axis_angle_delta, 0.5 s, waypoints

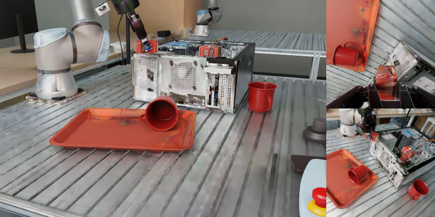R 370 4 210, 35 23 -91, -54 84 0, 38. Camera 796 -886 352, -36 87 -34, 92 38 0

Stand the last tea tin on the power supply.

position: -1.6 17.3 1.3; rotation: 0.01 -0.02 -1.00 30.2; gripper: 0.0
